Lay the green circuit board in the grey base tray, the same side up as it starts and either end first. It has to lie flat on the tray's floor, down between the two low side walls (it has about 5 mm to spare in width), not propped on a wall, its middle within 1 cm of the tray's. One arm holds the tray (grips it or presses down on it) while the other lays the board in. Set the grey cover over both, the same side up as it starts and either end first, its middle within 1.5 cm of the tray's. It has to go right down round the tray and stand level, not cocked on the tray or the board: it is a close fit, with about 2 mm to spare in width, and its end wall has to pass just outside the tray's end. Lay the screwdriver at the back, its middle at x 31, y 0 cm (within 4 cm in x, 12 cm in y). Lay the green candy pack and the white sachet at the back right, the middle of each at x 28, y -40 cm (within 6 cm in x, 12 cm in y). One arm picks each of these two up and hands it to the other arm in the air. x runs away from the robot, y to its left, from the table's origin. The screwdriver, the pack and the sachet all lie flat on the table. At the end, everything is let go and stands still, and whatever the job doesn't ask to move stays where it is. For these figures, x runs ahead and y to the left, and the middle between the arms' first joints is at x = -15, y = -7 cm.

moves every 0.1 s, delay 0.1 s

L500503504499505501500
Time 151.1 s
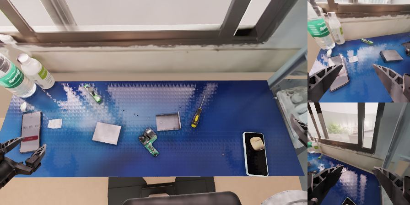C568 R602634297458527586590500544079e582643186 L399670283525559577596498471079e435642175

L500506507498510501500
L500511513496517502495
L500515516495522503495
L499518520494528504492e435472534
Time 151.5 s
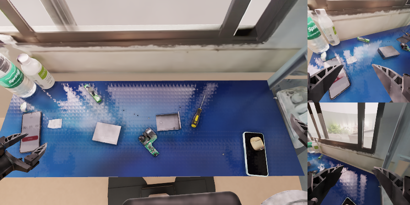C568 R602634297458527586590500544079e582643186 L400673287537563569589499454076e423639180

L498521522493531505494e432464544
L497524521493532507491
L498523521494532507494
L498521522495531507492e459455569
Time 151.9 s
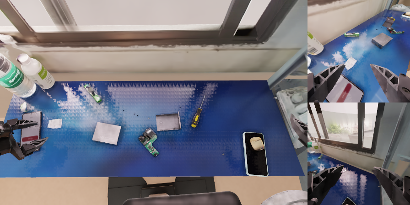C568 R602634297458527586590500544079e582643186 L399681295556571542560500420066e399627198

L496521522496530507495e472462572
L493521515496525508494
L496517516498524507500e505511555
L498508518500518505500e506508543
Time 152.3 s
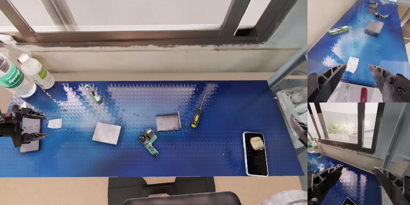C568 R602634297458527586590500544079e582643186 L398689302561578515525499403058e389618220

L500504515500511503500
L499502507500505501500
L500501502
hold
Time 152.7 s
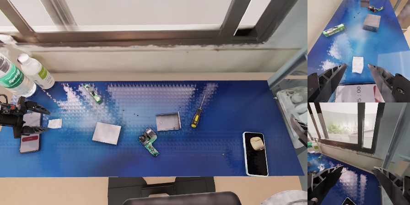C568 R602634297458527586590500544079e582643186 L398690306560580507511500401057e391620232

hold
hold
L501510500
L502520500
L503520499
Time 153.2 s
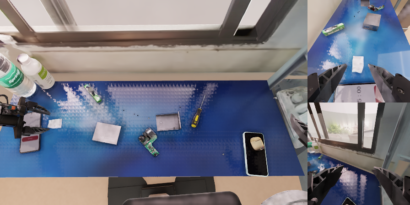C568 R602634297458527586590500544079e582643186 L398693306560580507511500401057e391620232

L501515499e499497504
L500510500e498493504
L498509498
L500505500
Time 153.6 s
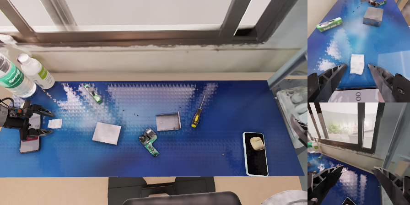C568 R602634297458527586590500544079e582643186 L398698306560580507511500401057e391621234

L500503500
L501503499
L501503499
L501503499
L501503499
L501503499
L501503499
L500502500500500501493
L500501500500500501493
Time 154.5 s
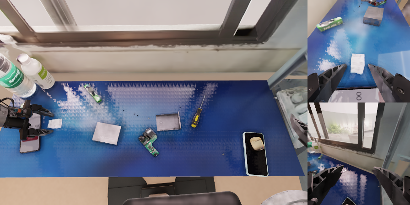C568 R602634297458527586590500544079e582643186 L398698306560580507511500401055e391621234

L500501499499500500469
Re502496496 L500501499499500500472
Re502496496 L500501500500500500484
L501501500500500500487
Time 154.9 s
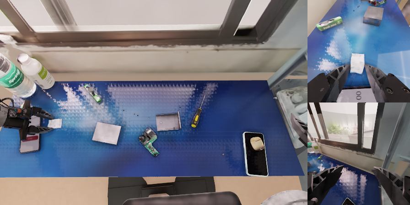C568 R602634297458527587590500544079e582643185 L398698306560580507511500401037e391620234

L500501500500500500487
L500501500500500500487
R490503502499497500500 L500491500
R480506504498493499500 L500481500
R465511507496488498500 L507468501e489475491
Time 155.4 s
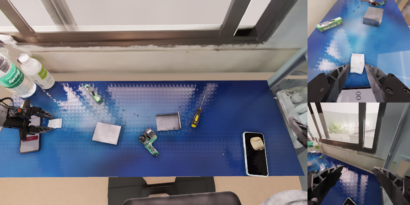C568 R600635298455528585589500546079e583642185 L398696306560580506511500401037e391619233

R455514509495486497500 L515462501e488471489
R444517511495482496494e521488501 L533470499500502499490
R438519512494480496494e528487506 L550479501500502497490
R435521511493479495493 L562487500500503497490
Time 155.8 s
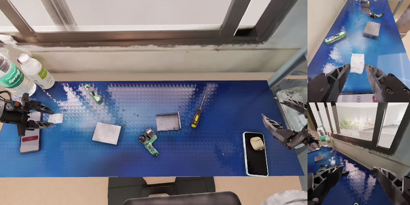C568 R581641301440535572577500564076e589639187 L407684307561579507512500401036e387611229

R435520511494479495500 L564489501501503497490
R434519512495478495495 L566489500501503496490
R434519512496478494500 L565490500500502496490
R434519512497478493495 L566490500500502496490
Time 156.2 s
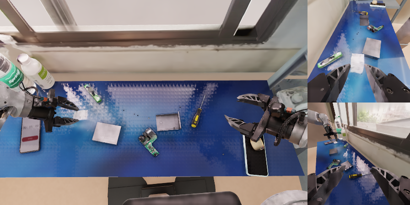C568 R555650305426546549555501583070e602637198 L432680309564576506510500401036e387611228

R435518512497478493500 L567490501501502497490
R436518513497478493495 L566489501501502497490
R437518514498479493500 L567489501500503496490
R438517514499479492495 L564490502501503496490
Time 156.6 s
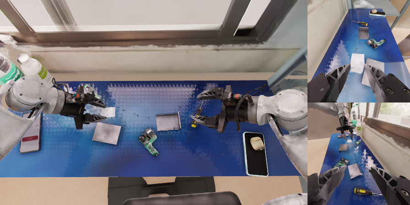C568 R529658308420555523528501596064e612635224 L458677311567574506509499400036e390617232

R439515514500480492500 L562489502501502496490
R447510513501483494500 L552491501500502497490e519528516
R454507512501485496500 L544492500501502497490e519525514
R467505509500489498500 L531493501
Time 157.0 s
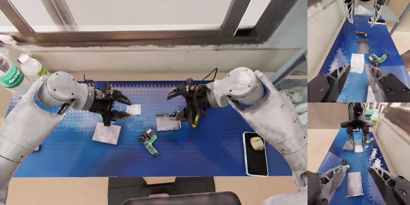C568 R507665312423564502503500600061e606639250 L481674312570571504507500400036e396627240

R476503506500493499500 L521495501
R489502504501497499500 L510497501
R495500501 L504498500
hold
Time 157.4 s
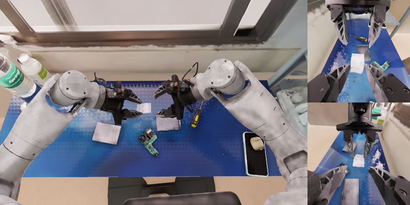C568 R500667313425566496494500600061e599640260 L488673313571570505506500400036e400631243

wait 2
R492506500
R486512501
R484515500
R485514500
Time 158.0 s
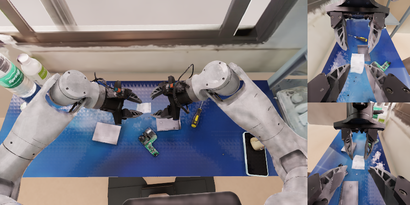C568 R496670314425566496494499600061e597641260 L488672313571570505506500400036e400631243

R491508500500500501461
R497503499499500501461
R500501500499500501474
R500500500500500500487
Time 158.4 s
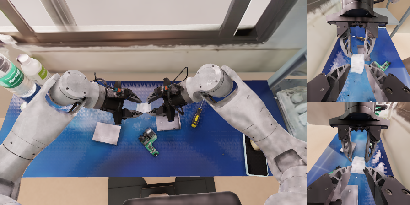C568 R493673314424565495494499600036e595643261 L488673313571570505506500400036e400631243

R500500500500500500487
R500500500500501500487
hold
hold
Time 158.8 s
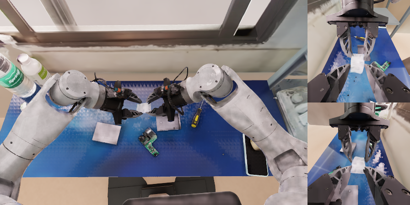C568 R493673314424565496494500600036e595643260 L488673313571570505506500400036e400631243

hold
hold
L500499499500500499519
L500499499500500499519
L500500500500500500514
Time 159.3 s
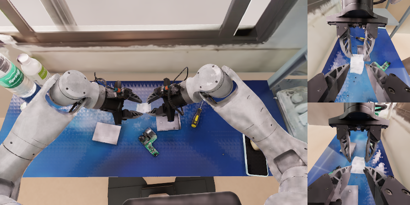C568 R493673314424565496494500600036e595643260 L488672313572569504506500400046e400631243

L499501502
hold
hold
hold
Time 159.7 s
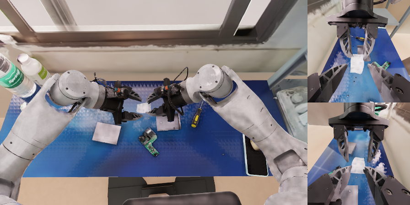C568 R493673314424565496494499600036e595643260 L488672313572570505506500400054e399631242

R510500500 L492492500
R520500500 L483484500
R535503504500508501490 L472487508500484500500
R544506506500516501490 L467495513501469500500
R551511507500526502490 L467507510500464501500
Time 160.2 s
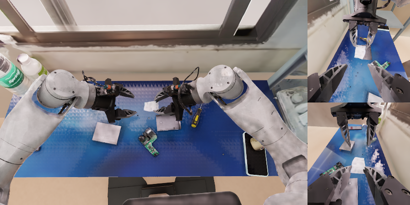C568 R503672315423564502502499600036e600642253 L480668315571569516522500402054e396628237

R553512507500532503490 L471510510499463501500
R553514505499534503490 L474513509499463501500e511522458
R551514504499535503490 L475513510499463500500e525538460
R549514504500535503490 L477512510499462498500
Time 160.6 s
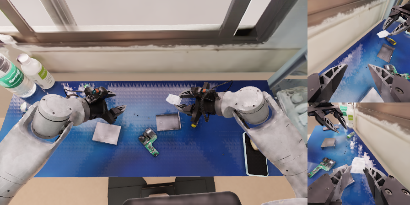C568 R523676322430560538546498589036e606643230 L467673321550570550570501428054e397632220

R548514504500535503490 L476512511500462499500
R548513505501535503490 L478511511500462499500
R548512506502535503490 L479512511499462498500e544532494
R547514506502535503490 L477514512499460499496
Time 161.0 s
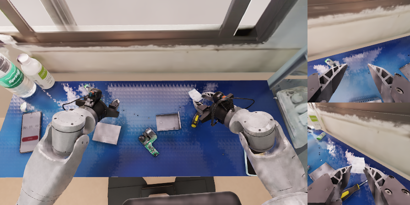C568 R543680326455557569583499555036e595648208 L456677326518570569597501475054e416650210

R547515506502535503490 L477515513499458499500e575537505
R538520505502529502490 L482515511499461497500
R531526505502523501490 L481513513500464498500
R514529502501512501490 L484512511500469499500
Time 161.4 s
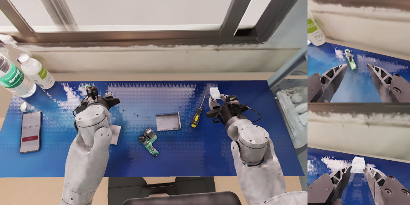C568 R562687330490553584599499513036e577653198 L445683330477570567595500532051e441662214

R502527501500503501490 L487511510499473499500
R499520500 L490508508499481499500e525501521
R498514500 L493505506500487500500e516500516
R498507501500500501517 L495502503500494500500
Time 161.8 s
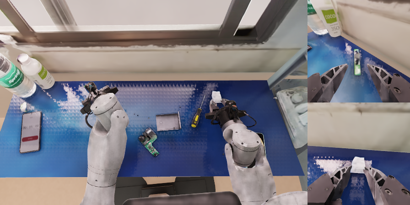C568 R564696330495553585600499506036e573654197 L439687333456571555578500562051e457664223

R498503501500500501517
R498499501500500500513
R498499501
R498499501
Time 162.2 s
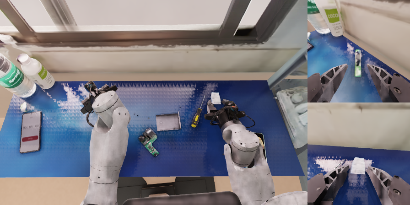C568 R564697330495553584600500506051e572654197 L438687334454571554576500565051e458664225

R499500501
R499500501
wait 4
R500492500 L499507502500499500500
R500484500 L498515504
R501474501 L497520504500498501500
